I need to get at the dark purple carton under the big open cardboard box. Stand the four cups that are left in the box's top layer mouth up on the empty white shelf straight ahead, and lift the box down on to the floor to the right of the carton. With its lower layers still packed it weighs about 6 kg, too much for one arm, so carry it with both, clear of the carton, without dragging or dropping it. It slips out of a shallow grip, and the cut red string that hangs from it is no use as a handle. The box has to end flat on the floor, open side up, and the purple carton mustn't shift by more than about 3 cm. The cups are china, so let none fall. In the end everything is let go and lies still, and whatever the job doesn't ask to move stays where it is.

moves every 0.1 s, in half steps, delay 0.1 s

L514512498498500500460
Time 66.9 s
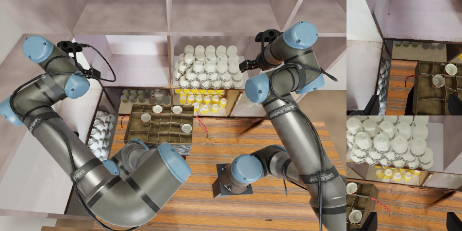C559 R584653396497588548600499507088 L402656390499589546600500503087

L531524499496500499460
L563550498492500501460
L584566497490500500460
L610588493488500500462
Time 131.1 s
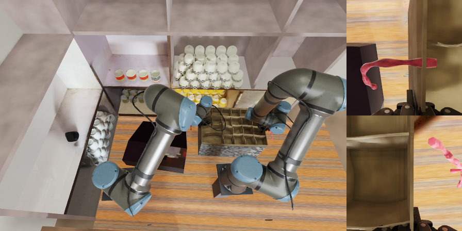C559 R654805393500600499599500488005 L543805403499600499600501492004

R503506505 L503504507
R503504505 L503502507
R503504505 L503502507
R503506505 L503504507
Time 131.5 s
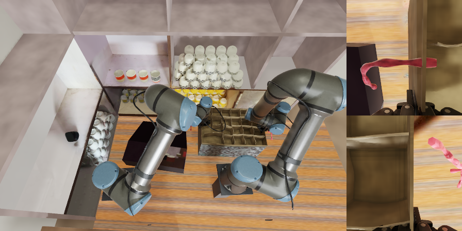C559 R654807393500600499599500488005 L543806403499600499600501492004

R503506505 L503504507
R503504507 L503502507
R503504505 L503502507
R503502507 L503502507
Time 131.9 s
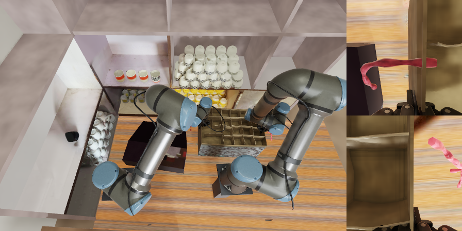C559 R654808393500600499599500488005 L543808403499600499600501492004

R503504505 L503502507
R503504505 L503502507
R503504505 L503502507
R503502505 L503500507
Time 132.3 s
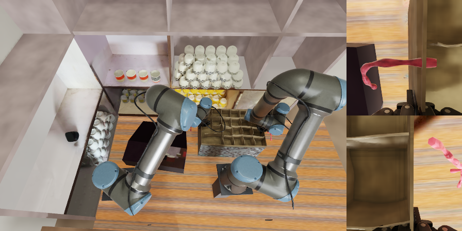C559 R654809393500600499599500488005 L543809403499600499600501492004

R503502505 L503500507
R503504505 L503500507
R503504505 L503502507
R503504505 L503502507
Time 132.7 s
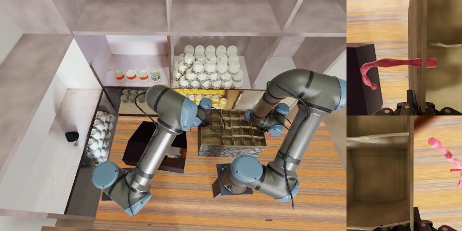C559 R654810393500600499599500488005 L543809403499600499600501492004

R503502507 L503502507
R503502505 L503500507
R503502505 L503500507
R503500505 L503498507
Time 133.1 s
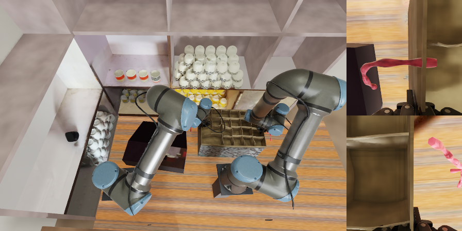C559 R654811393500600500599500488005 L543810403499600499600501492004

R503500505 L503498507
R503498505 L503496507
R503498505 L503496507
R503498505 L503496507
R503498505 L503496507
R503498505 L503496507
R503498505 L503496507
R501498504 L503496507
R501500504 L503498507
R501502504 L503500507
R501502504 L503500507
R501504504 L505502507
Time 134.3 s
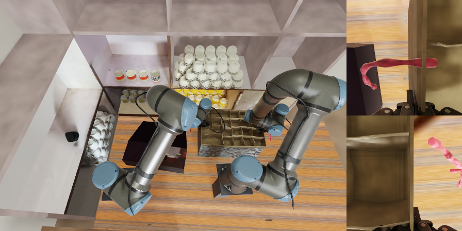C559 R654811393500600500599500488005 L543811403499600499600501492004

R503504507 L505502507
R503506507 L505504507
R501508506 L503504507
R501508504 L503506507
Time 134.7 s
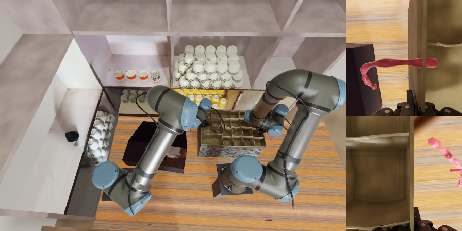C559 R654812393500600499599500488005 L543812403499600499600501492004

R501510504 L503508507
R501508504 L505508507
R501510504 L505508507
R501510504 L503506507
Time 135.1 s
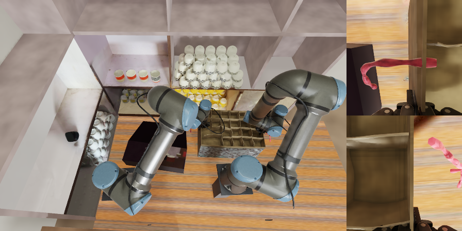C559 R654814393500600500599500488005 L543814403499600499600501492004

R501510506 L503506507
R501510506 L503506507
R501508506 L503506507
R501506506 L503504507
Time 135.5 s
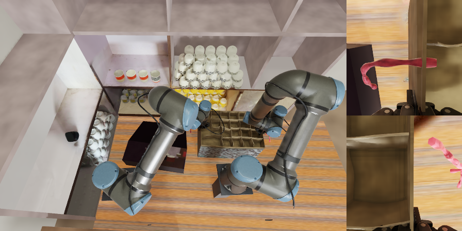C559 R654816393500600499599500488005 L543816403499600499600501492004

R501504506 L505502507
R501506506 L505504507
R501506504 L503502507
R501504504 L503502507
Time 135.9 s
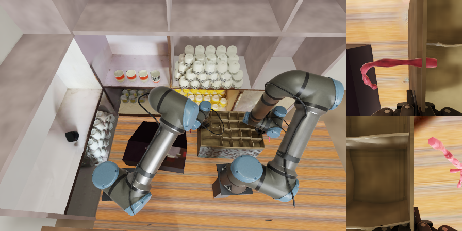C559 R654817393500600500599500488005 L543817403499600499600501492004

R501504504 L503502507
R501504504 L503502507
R501504506 L503502507
R503504507 L505502507
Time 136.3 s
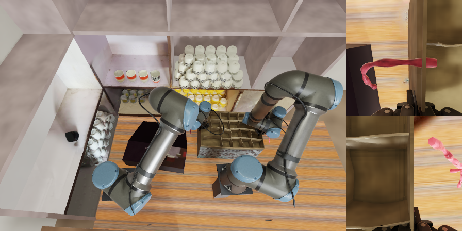C559 R654819393500600499599500488005 L543818403499600499600501492004

R503504507 L505502507
R501504504 L503500507
R501502504 L503500507
R501502504 L503500507
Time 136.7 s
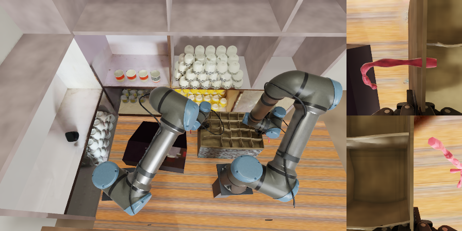C559 R654819393500600500599500488005 L543819403499600499600501492004

R501502504 L503502507
R501502504 L503500507
R501502506 L505500507
R501502504 L505498507
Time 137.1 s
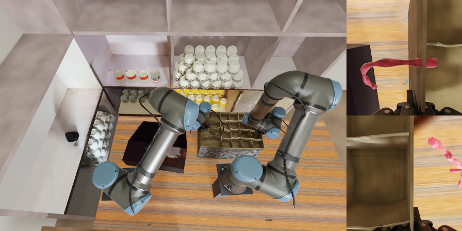C559 R654820393500600500599500488005 L543820403499600499600501492004

R501502506 L505498507
R501502504 L503498507
R501502504 L503498507
R500500500 L500500500500500500495
L500500500
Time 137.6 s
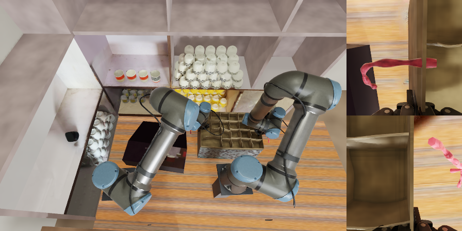C559 R654820393500600500599500488005 L543820403499600499600501492004

L501500504
R500490500 L501490504
R500480500 L501490504
R502472502 L502480502
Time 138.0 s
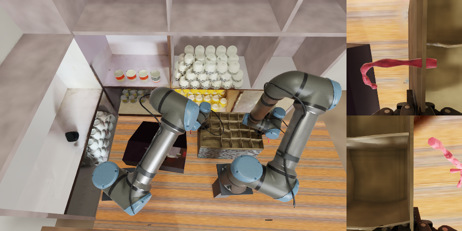C559 R654820393500600500599500488005 L542820402499600498600501492004

R503468507 L505472507
R503468505 L505464507
R502468502 L505464509
R502470502 L503462507
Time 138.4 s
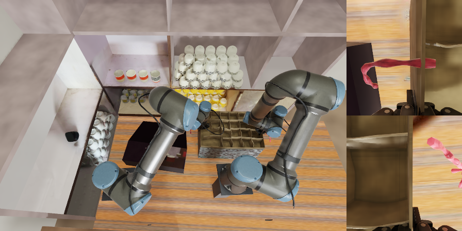C559 R654815393500600500599500488005 L542817402499600498600501492004

R501470504 L503462507
R503468505 L503462507
R503468505 L505464509
R503468505 L505464507
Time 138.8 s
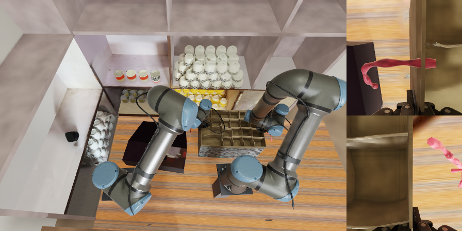C559 R654810393500600500599500488005 L542812402499600498600501492004

R501480504 L503474507
R501488504 L503482507
R502496502 L503490507
R501496504 L503490509
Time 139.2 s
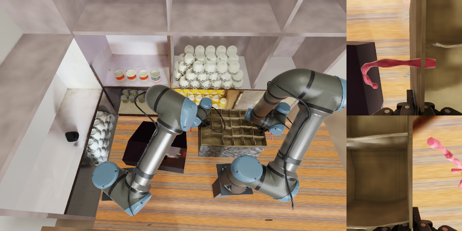C559 R654807393500600500599500488005 L542809402499600498600501492004

R501496504 L503490509
R503496505 L505490509
R503496505 L505490509
R503498505 L505492509
R501498504 L505492509
R501500504 L505494509
R501502504 L505494507
R501504504 L505496507
R501504504 L505498507
R501506504 L505502507
R501508504 L503504507
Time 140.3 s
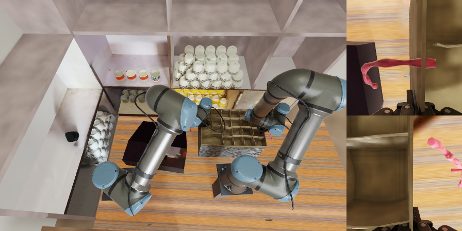C559 R654808393500600500599500488005 L542809402499600498600501492004

R501510504 L503504507
R501510506 L505504507
R503510507 L505504507
R503508507 L505504507
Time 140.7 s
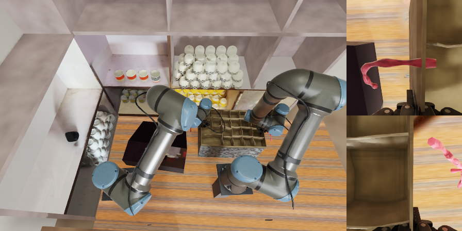C559 R654810393500600499599500488005 L542811402499600498600501492004

R501508504 L503504507
R501508504 L503504507
R501510504 L503504507
R501510506 L505504507
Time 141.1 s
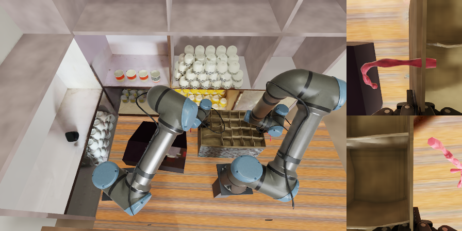C559 R654812393500600499599500488005 L542812402499600498600501492004

R501506506 L505502507
R501504506 L505502507
R501504504 L503500507
R501506504 L503502507
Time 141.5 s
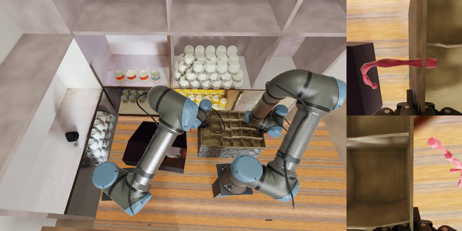C559 R654813393500600500599500488005 L543813402499600498600501492004

R501506504 L503500507
R501504506 L503502507
R501504506 L505500507
R503504507 L505500507
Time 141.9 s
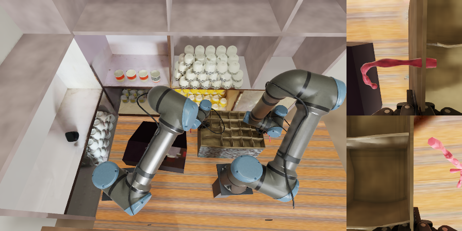C559 R654814393500600499599500488005 L542814402499600498600501492004

R501504504 L503500507
R501504504 L503500507
R501502504 L503500507
R501504504 L503500507
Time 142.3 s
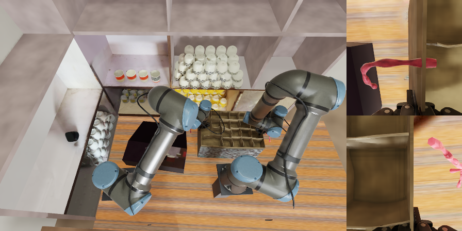C559 R654815393500600500599500488005 L543815402499600498600501492004

R501502504 L505500507
R501504506 L505500507
R501502504 L505500507
R501502504 L503498507
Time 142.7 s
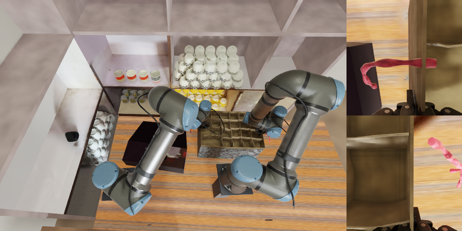C559 R654816393500600500599500488005 L543816402499600498600501492004

R501500504 L503498507
R501502504 L503498507
R501502504 L503498507
R501502504 L503498507
R501500506 L503496507
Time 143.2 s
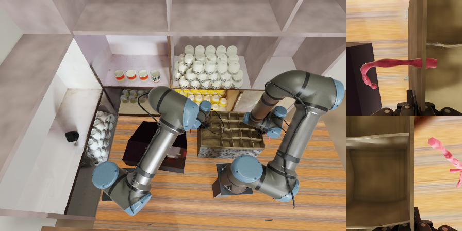C559 R654817393500600499599500488005 L543816402499600498600501492004

R501500506 L503496507
R501498506 L503496507
R501498504 L503496507
R501498504 L503496507
R501498504 L503496507
R501498504 L503496507
R501498504 L503496507
R501498504 L503496507
R501500504 L503498507
R501500504 L503498507
R501500504 L503498507
R501498504 L503496507
R501498504 L505496507
R501498504 L505496507
R501498504 L503496507
R501498504 L503496507
R501498504 L503496505
R501498504 L503496505
R501498504 L503496507
R501500504 L503496507
R501500504 L503498507
R501500504 L503498505
R501500506 L503498505
R501500506 L503496507
R501500504 L503496507
R501498504 L503498507
R501498504 L503498505
R501498504 L503496505
R501498504 L503496507
R501498504 L503496507
R501498504 L503496507
R501498504 L503496507
R501500504 L503496507
R501500504 L503498507
R501500504 L503498507
R501500504 L503498507
R501500504 L503496507
R501498504 L503496507
R501498504 L503496507
R501498504 L503496507
R501498504 L503496507
R501498504 L503496507
R501498504 L503496507
R501498504 L503496507
R501500504 L503496507
R501500504 L503498507
R501500504 L503498507
R501498506 L503498507
R501498506 L503496507
R501498504 L503496507
R501500504 L503496507
R501500504 L503496507
R501498504 L503496507
R501498504 L503496507
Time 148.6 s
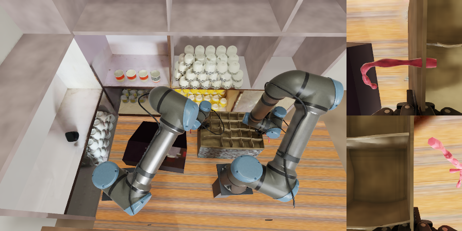C559 R654818393500600500599500488005 L542817402499600498600501492004

R501498504 L503496507
R501498504 L503496507
R501498504 L503498507
R501500504 L503498507
R501500504 L503498507
R501500504 L503498507
R503498505 L503496507
R503498505 L503496507
R501498504 L503496507
R501498504 L503496507
R501498504 L503496507
R501498504 L503496507
R501498504 L503496507
R501500504 L503496507
R501500504 L503496507
R501500504 L503498507
R501500504 L503498507
R501500504 L503498507
R503500505 L503496507
R503498507 L503496507
R503498507 L503496507
R501498504 L503496507
R501498504 L503496507
R501498504 L503496507
R501498504 L503496507
R501498504 L503496507
R501500504 L503498507
L503498507
L503498507
R501498504 L505496507
R501498504 L505496507
R501498504 L503496507
R501498504 L503496507
R501498504 L503496507
R501498504 L503496505
R501498504 L503496505
R501498504 L503496507
R501500504 L503498507
R501500504 L503498507
R501500504 L503498505
R501500504 L503498507
R501500504 L503498507
R501500504 L503496507
R501498504 L503496507
R501498504 L503496507
R501498504 L503496507
R501498504 L503496507
R501498504 L503496507
R501498504 L503496507
R501498504 L503496507
R501500504 L503496507
R501500504 L503498507
R501500504 L503498507
R501500504 L503498507
R501500506 L503496507
R501498506 L505496507
R501498506 L505496507
R501498504 L503496507
R501498504 L503496505
R501498504 L503496505
R501498504 L503496507
R501498504 L503496507
R501498504 L503496505
R501500504 L503498505
R501500504 L503498507
R501500504 L503498507
R501498504 L503496507
R501498504 L503496507
R501498504 L503496507
R501498504 L503496507
R501498504 L503496507
R501498504 L503496507
R501498504 L503496507
R501498504 L503498507
R501500504 L503498507
R501500504 L503498507
R501500504 L503498507
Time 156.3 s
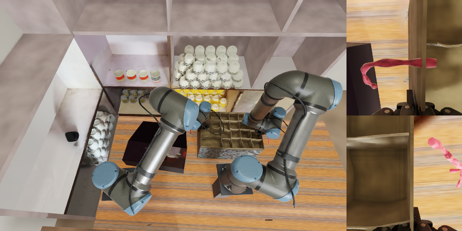C559 R654819393500600500599500488005 L543819402499600498600501492004

R501500506 L503498507
R501500506 L503500507
R501498506 L505498507
R501498504 L503498507
R501498504 L503496507
R501498504 L503496507
R501498504 L503496505
R501498504 L503496505
R501498504 L503496507
R501498504 L503496507
R501498504 L503496507
R501500504 L503498505
R501500504 L503498505
R501500504 L503498507
R501498504 L503498507
R501498504 L503496507
R501498504 L503496507
R501498504 L503496507
R501498504 L503496507
R501498504 L503496507
R501498504 L503496507
R501498504 L503496507
R501500504 L503496507
R501500506 L503496507
R501500506 L503498507
R501500504 L503498507
R501500504 L503498507
R501500504 L503496507
R501498504 L503496507
R501498504 L503496507
R501498504 L503496507
R501498504 L503496507
R501498504 L503496507
R501498504 L503496507
R501498504 L503496507
R501500504 L503498507
R501500504 L503498507
R501500504 L503498507
R501500504 L505496507
R501500504 L505496507
R501500504 L503496507
R501498504 L503496505
R501498504 L503498505
R501498504 L503496505
R501498504 L503496507
R501498504 L503496507
R501500504 L503498505
R501500504 L503498505
R501500504 L503498505
R501500504 L503498507
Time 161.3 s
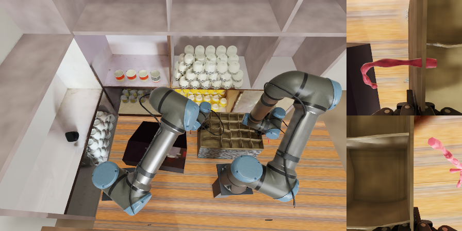C559 R654820393500600500599499488005 L543820402499600498600501492004

R501500504 L503498507
R501500504 L503498505
R500500500 L500500500
R500500500
R498490502 L502490500
R498490498 L502488500
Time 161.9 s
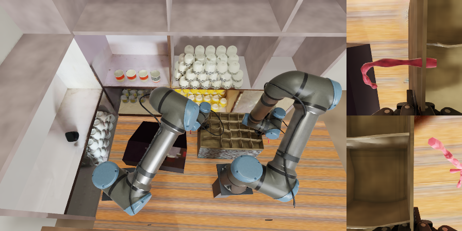C559 R654820392501600500599499488005 L543820402499600499600501492004

R496482499 L504478501
R496476501 L508470503
R493470503 L509464506
R496480501 L507474505
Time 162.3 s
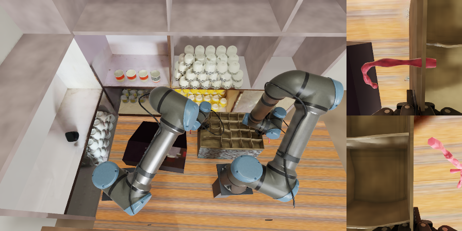C559 R654816392501600500599499488005 L542817402498600498600502492004

R500492502 L505484505
R502498502 L505488505
R504498503 L503488507
R502488502 L505480507
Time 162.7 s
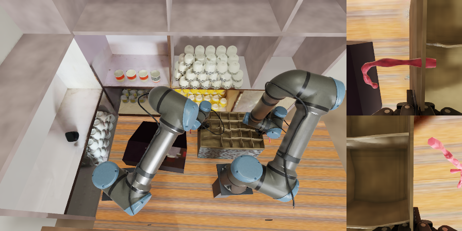C559 R654816392501600500599499488005 L542816401498600498600501492004

R498478502 L507472507
R496470501 L509464508
R495480503 L507474507
R497490504 L507482505
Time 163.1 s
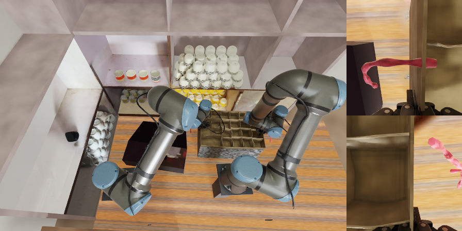C559 R654813392501600500599499488005 L542813402498600498600502492004

R497498504 L508490503
R497498504 L508490503
R497498504 L507490505
R497498504 L507492505
R497500504 L507494505
R497502504 L507494505
R497506504 L507496505
R497508504 L507500505
R497510504 L507502505
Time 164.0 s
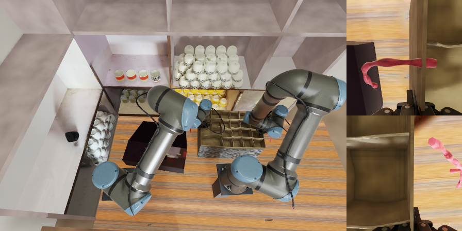C559 R654813392501600500599499488005 L542813402498600498600502492004

R497508504 L507504505
R497506504 L507500505
R497504504 L507500505
R497506504 L508500503
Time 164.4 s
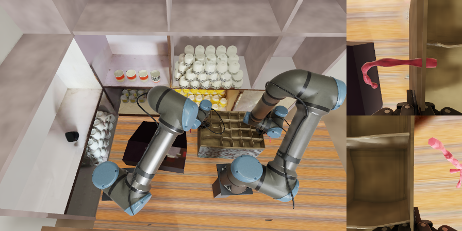C559 R654814392501600500599499488005 L542814402498600498600502492004

R497506504 L508502503
R498506502 L508502503
R497504504 L507502505
R497506504 L507500505
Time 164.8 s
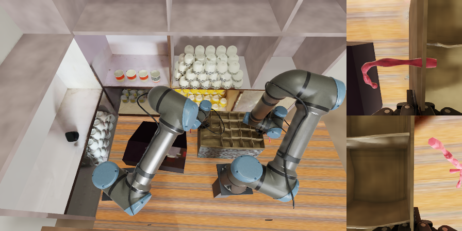C559 R654815392501600500599499488005 L542815402498600498600502492004

R497504504 L507498505
R498504502 L508498503
R498504502 L508500503
R498504502 L508500503
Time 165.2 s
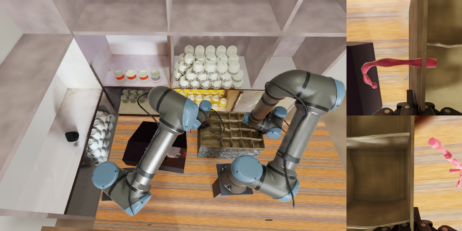C559 R654816392501600500599499488005 L542815402498600498600502492004

R497504504 L507500505
R497504504 L507500505
R497504504 L507500505
R498504502 L508498503
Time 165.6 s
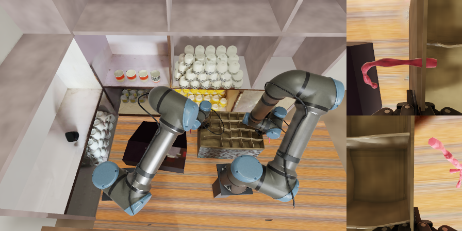C559 R654817392501600500599499488005 L542816402498600498600502492004

R497502504 L507498505
R497504504 L507498505
R497502504 L507498505
R498502502 L508498503
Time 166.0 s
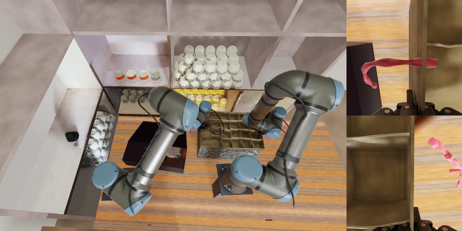C559 R654817392501600500599499488005 L542817402498600498600502492004

R498502502 L507498505
L507498505
L508496503
L507496505
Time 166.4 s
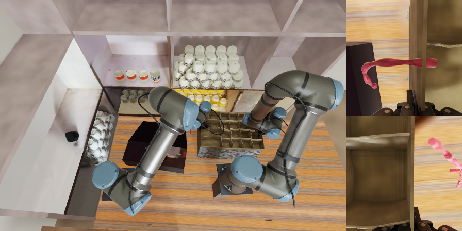C559 R654818392501600500599499488005 L542817402498600498600502492004

L507494505
L507494505
L508494503
L508494503
L508494503
L505496505
L505496505
R498502502 L505496505
L506498503
R500502502 L506498503
R500502502 L504498503
L504498503
R500502502 L504500503
R500502502 L503500505
L503500505
